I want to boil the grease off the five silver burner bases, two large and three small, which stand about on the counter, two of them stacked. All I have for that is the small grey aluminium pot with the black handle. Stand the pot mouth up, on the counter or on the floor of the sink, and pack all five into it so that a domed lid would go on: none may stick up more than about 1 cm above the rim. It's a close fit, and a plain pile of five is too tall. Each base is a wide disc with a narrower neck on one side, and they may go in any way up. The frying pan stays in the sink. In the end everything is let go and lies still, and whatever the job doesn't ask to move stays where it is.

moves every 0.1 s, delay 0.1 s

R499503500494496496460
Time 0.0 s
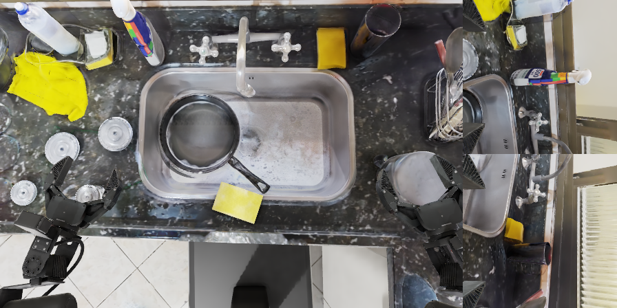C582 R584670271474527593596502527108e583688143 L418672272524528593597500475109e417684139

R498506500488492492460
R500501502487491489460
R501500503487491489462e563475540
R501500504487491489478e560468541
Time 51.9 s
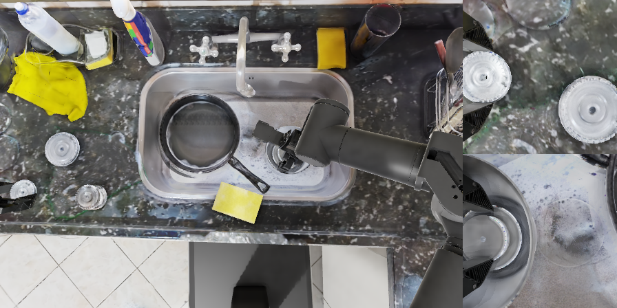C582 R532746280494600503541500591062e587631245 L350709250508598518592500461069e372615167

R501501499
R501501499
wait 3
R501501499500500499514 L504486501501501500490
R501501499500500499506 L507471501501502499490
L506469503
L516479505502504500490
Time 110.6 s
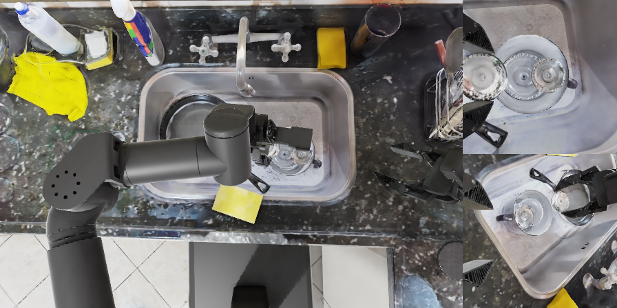C582 R579684269446576535554499584067e633628164 L519715279523597495480500402065e434634250

L509506504500502502490
L505506503
L506507502500501501490
L506508500
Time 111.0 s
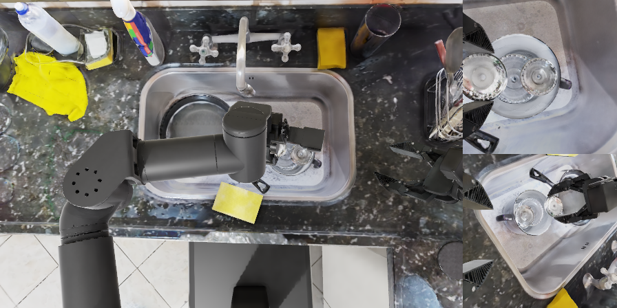C582 R579684269446576535554499584067e633628164 L523717281520598495478500402065e440634251

L505508499
L503507500
L504507500
L504506500500501500490
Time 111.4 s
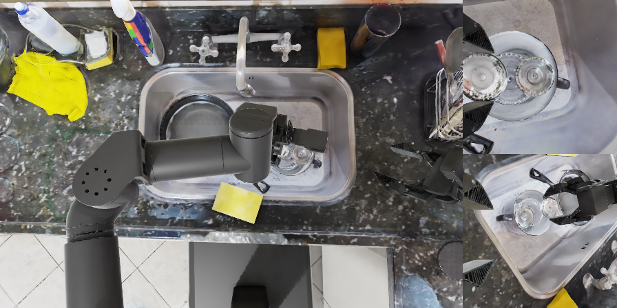C582 R579684269446576535554499584067e633628164 L524720280520598495478499403065e443636251

L504506500
L502503501
hold
hold
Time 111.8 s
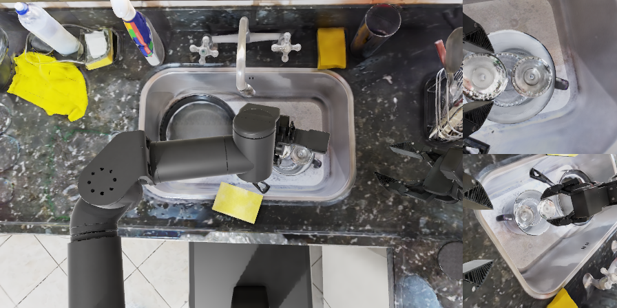C582 R579684269446576535554499584067e633628164 L525722280520598495477500403065e444637251

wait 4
L500505500
L500509500
L500511499
L500509500
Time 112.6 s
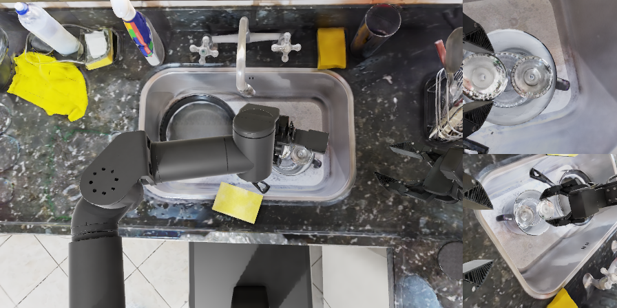C582 R579684269446576535554499584067e633628164 L525724280520598495477499403065e444638250

L500508500
L500507500
L500507500
L500507500
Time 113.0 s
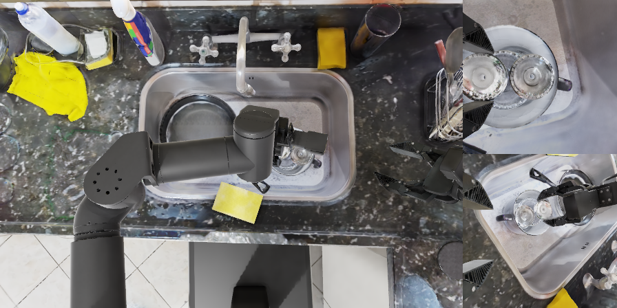C582 R579684269446576535554499584067e633628164 L525727280520598494477499403065e445639250

L499505500
hold
hold
hold
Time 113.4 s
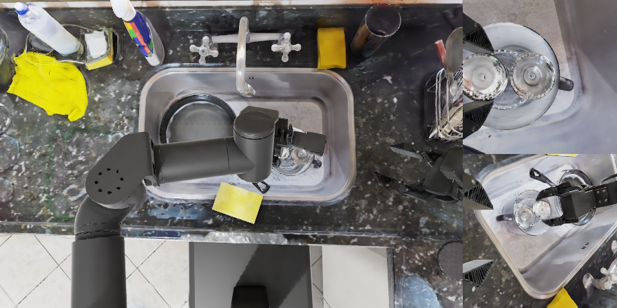C582 R579684269446576535554499584067e633628164 L525728280520598494477499403065e445640250

L500500501501500501514
L500500500501500501506
hold
hold
